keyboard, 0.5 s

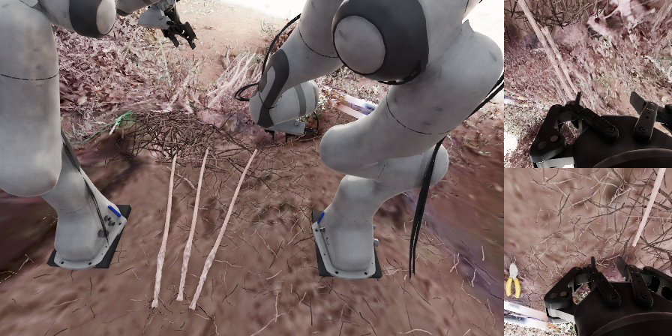R 102 662 717, 5 99 16, -97 1 26, 44. L -271 493 1074, 26 95 16, -84 15 52, 87. Camera 773, 0 76 65, 100 0 0

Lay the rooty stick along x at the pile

R> a51 f9 s50 i2 q1 l1 x1 L> a66 r16 s22 e5 l4
